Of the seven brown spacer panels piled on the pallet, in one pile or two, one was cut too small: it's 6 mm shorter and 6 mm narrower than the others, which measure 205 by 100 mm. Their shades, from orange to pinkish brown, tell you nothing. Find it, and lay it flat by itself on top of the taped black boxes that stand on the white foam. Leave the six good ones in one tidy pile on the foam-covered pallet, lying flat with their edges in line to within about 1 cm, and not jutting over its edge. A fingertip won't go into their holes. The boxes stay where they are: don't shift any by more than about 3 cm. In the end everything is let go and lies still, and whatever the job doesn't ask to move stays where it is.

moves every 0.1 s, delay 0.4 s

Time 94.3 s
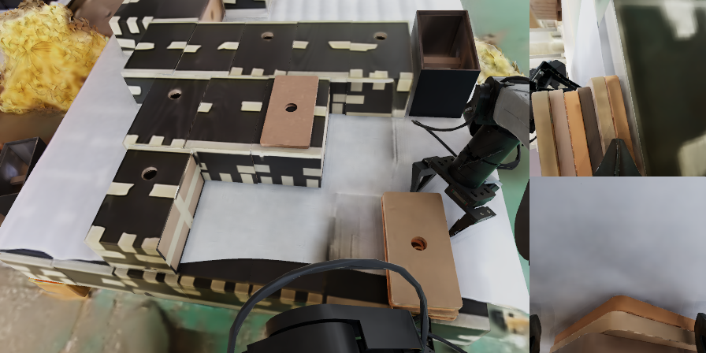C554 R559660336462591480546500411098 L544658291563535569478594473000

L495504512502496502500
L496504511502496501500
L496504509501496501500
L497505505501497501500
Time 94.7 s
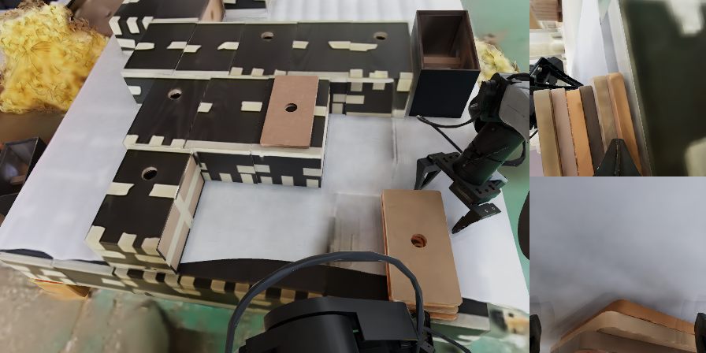C554 R561659338464591482546501411098 L544657292564534569478594473000

L497505502
L497505501
L497504500
L498503500
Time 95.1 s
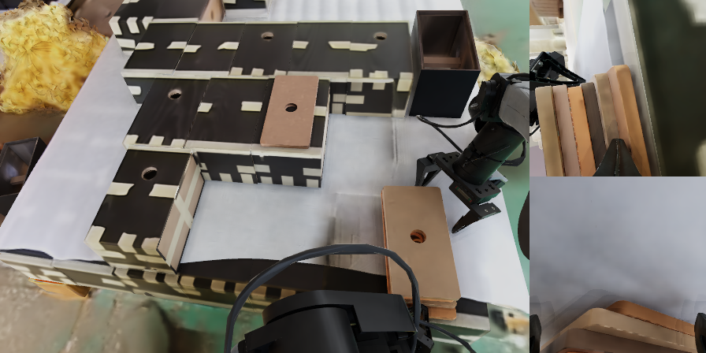C554 R561659338464592483546501411098 L544657294562533571479594474000

L498503499
L498503499
L498503500
L498503500
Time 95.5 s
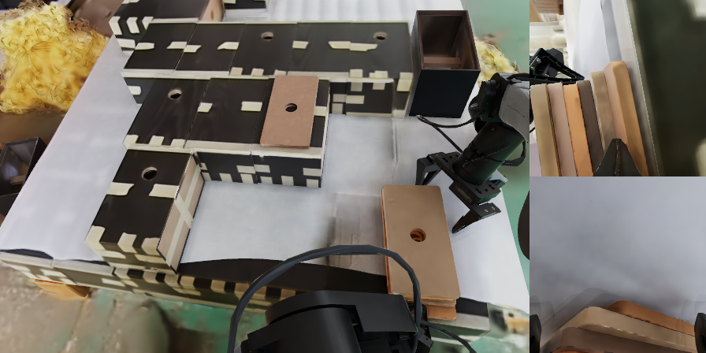C554 R561659338464592483546501411098 L544658295561533572479594474000

L498502500
L498502500
L498502500
L498502500
L498502500
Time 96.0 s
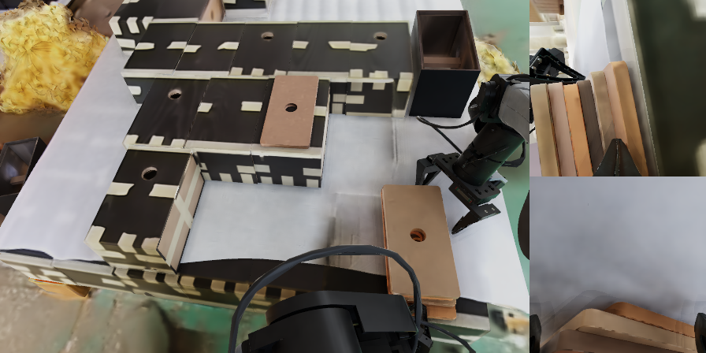C554 R561660337464591482546501411098 L544658295561533572479594474000

L499502500
L499501492
L499500485
L499500478
L500499472
R499499498 L502499474498503500500
R498499495 L505499477497505499500
R498496492 L507499480496507499500
R497494491 L507499480496508499500
R497495490 L508500481497508499500
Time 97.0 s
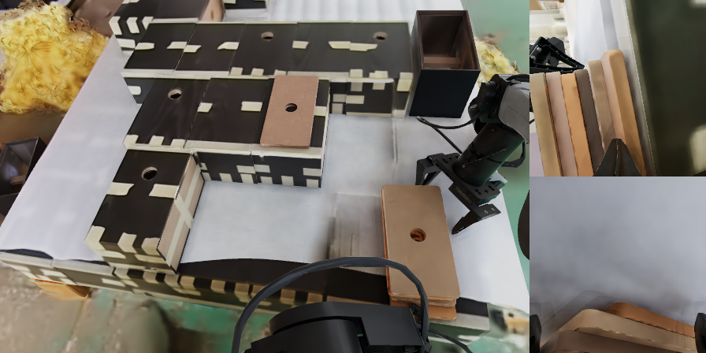C554 R561660337464591482546501411098 L542658294556532576479595476000

R497496488 L508502483497508500500
R496496487 L509503485497507499500
R496496486 L508505487497507500500
R497496488 L508505487497507500500
